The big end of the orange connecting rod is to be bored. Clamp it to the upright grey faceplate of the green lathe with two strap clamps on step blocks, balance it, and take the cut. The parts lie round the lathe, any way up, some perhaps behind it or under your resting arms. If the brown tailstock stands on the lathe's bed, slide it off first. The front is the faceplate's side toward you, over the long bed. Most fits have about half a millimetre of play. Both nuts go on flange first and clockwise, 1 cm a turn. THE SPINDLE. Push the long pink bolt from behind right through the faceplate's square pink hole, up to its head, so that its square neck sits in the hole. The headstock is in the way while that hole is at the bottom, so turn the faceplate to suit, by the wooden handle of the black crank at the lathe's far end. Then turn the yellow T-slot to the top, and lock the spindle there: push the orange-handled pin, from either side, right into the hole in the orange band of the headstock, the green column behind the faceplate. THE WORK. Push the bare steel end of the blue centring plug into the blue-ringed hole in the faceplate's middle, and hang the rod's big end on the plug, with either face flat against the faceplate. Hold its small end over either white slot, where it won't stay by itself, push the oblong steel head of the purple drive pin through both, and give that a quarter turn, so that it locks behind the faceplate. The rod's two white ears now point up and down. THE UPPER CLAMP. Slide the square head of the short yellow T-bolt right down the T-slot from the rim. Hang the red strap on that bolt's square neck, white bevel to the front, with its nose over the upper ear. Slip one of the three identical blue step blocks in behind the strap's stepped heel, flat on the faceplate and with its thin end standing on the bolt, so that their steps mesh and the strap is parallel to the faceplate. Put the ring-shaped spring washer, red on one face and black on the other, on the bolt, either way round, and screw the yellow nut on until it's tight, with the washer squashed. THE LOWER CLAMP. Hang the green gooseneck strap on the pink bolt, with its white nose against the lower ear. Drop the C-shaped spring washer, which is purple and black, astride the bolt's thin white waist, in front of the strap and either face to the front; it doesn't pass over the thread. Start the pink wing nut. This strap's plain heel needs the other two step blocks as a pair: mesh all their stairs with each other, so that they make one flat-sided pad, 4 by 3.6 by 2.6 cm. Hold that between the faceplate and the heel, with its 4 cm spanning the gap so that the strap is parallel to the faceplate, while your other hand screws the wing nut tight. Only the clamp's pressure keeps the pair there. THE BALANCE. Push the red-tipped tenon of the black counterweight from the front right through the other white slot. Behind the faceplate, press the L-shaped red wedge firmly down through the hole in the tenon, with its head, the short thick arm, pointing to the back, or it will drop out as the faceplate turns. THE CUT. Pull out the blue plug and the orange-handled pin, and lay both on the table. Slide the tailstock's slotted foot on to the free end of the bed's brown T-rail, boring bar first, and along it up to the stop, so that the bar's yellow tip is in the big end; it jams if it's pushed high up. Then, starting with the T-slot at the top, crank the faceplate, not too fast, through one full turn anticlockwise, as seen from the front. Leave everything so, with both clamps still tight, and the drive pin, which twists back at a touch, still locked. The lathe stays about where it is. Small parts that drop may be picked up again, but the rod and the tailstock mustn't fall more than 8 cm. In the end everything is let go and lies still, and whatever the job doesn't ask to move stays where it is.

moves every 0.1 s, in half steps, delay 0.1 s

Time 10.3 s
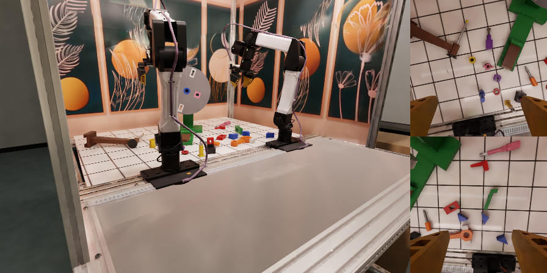C515 R545516564478595520583507556068 L448508492487593535592499538093

R480532567491538515487
R486530557493532512493
R481538565490536511487
R480540567489538513487
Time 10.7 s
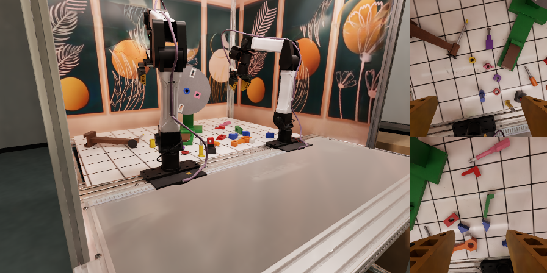C515 R544521573481596521591509541053 L448508492487593535592499538093

R485532555491532513492
R483534564491534515500
R482532568492538517500
R484524558493532514500
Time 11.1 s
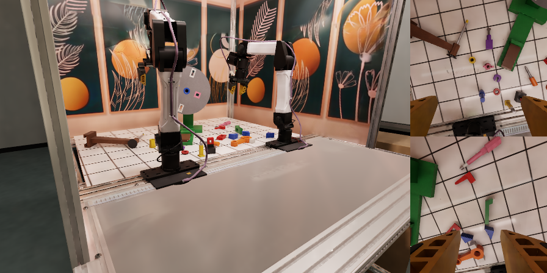C515 R543527580484597518596511525043 L448508492487593535592499538093

R484532566491536515500
R483536570489538515500
R486526559493532514500
R488534565491536515500
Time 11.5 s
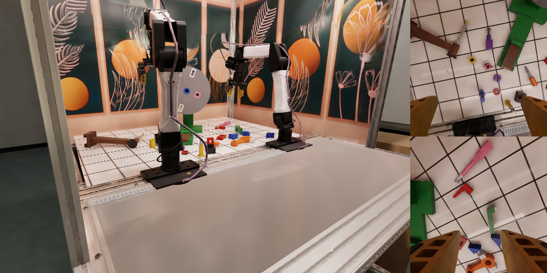C515 R542533589485598517599514507043 L448508492487593535592499538093

R488536567491540515500
R486540582490546517500
R488548590487550516500
R491552587487552516500
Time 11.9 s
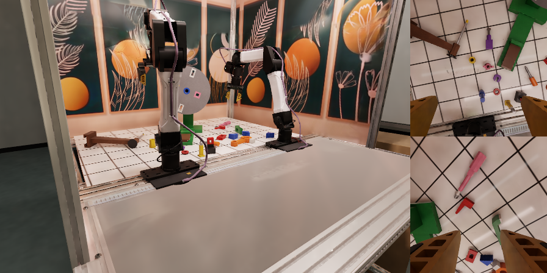C515 R541540601486598515597516484043 L448508492487593535592499538093

R493552584487554516500
R498554579487554516500
R502556580487554516500
R502542555489540513500
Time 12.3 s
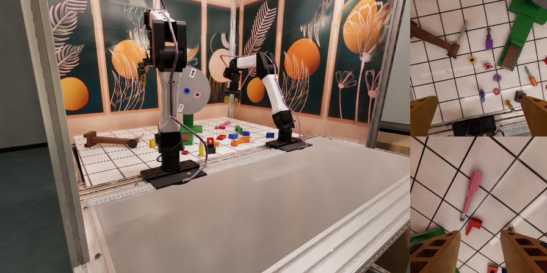C515 R540547612487598514591517462043 L448508492487593535592499538093

R502546549491536513500
R503544545491532513500
R502546547493532512500
R504542540492526510500
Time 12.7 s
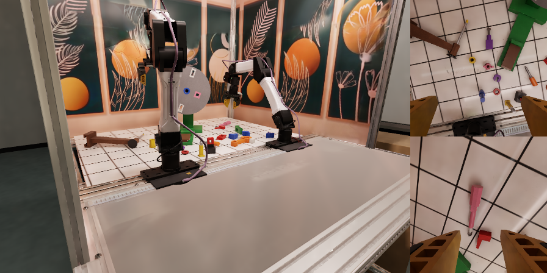C515 R541553619487598513582518446043 L448508492487593535592499538093

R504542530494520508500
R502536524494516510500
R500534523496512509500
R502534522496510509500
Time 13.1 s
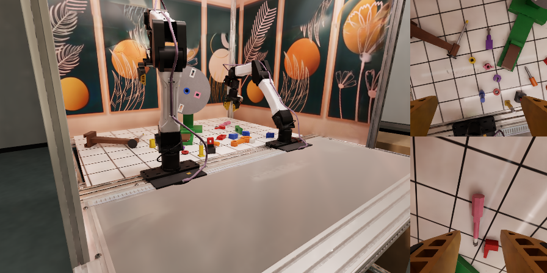C515 R541558623487598512577517438043 L448508492487593535592498538093

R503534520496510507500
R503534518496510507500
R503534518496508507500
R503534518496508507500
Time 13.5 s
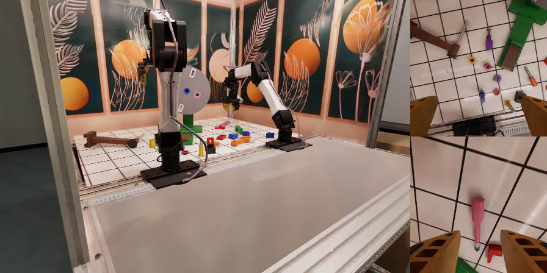C515 R541561624487598512574518435043 L448508492487593535592498538093

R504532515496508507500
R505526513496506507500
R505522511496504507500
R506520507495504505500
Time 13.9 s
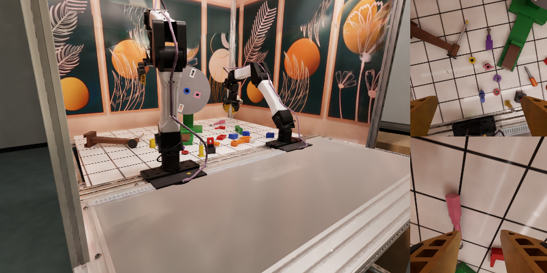C515 R541562625487598513573518434043 L448508492487593535592498538093

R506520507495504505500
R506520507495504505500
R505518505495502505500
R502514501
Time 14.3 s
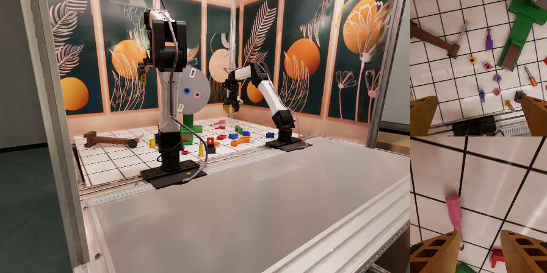C515 R541564626486598512572519433043 L448508492487593535592498538093

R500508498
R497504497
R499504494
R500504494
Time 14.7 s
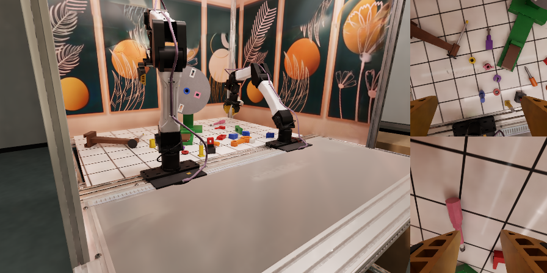C515 R541564627484598512571520432043 L448508492487593535592498538093

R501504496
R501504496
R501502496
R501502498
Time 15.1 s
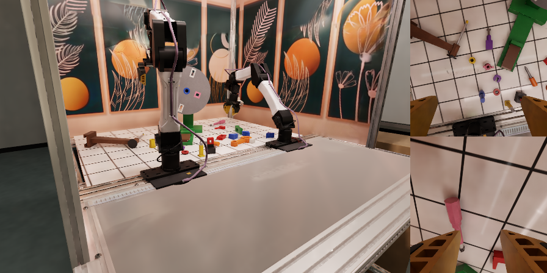C515 R541565627484598511571519432043 L448508492487593535592498538093

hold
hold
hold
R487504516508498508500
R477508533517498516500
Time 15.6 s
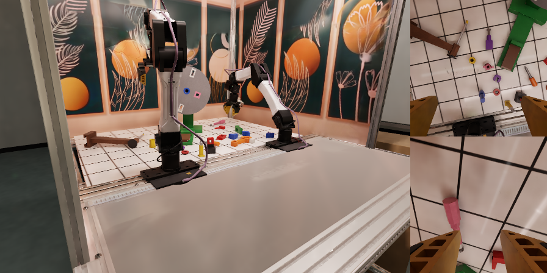C515 R541565626484598511571519432043 L448508492487593535592498538093

R466512546522498523495
R464500553527498526495
R468484554529498524500
R473482546526498520500
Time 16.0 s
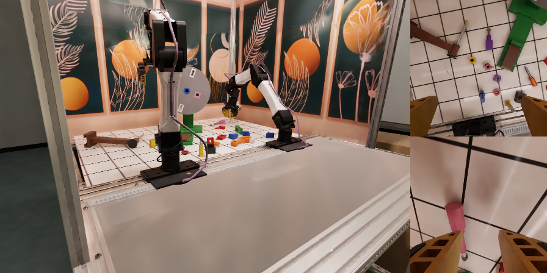C515 R538572629477596515570527434039 L448508492487593535592498538093

R476478541523498517500
R480480536518500514500
R483480531516500513500
R484486527513500509500
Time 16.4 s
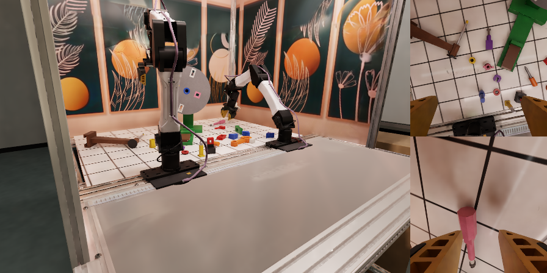C515 R535573633472594521569535437039 L448508492487593535592498538093

R485492522510500508500
R487498520508500508500
R486502518508500508500
R487504514506500507500
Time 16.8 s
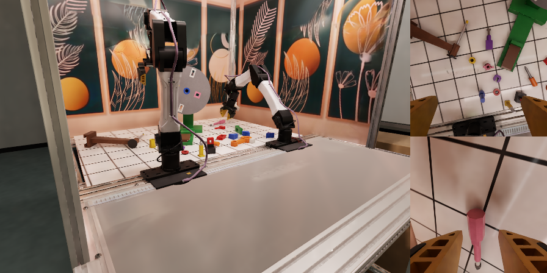C515 R534572635469592524568539438039 L448508492487593535592498538093

R490504511503500505500
R492500508
R492500508
R494498508
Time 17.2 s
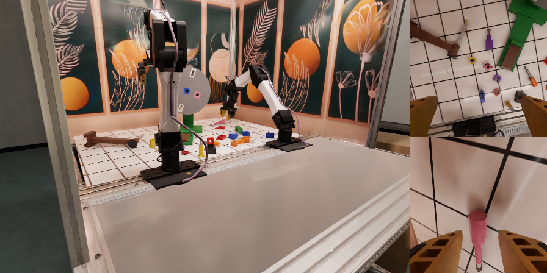C515 R533573636469592525568540438039 L448508492487593535592498538093

R494498508
R494498508
R497500505
hold
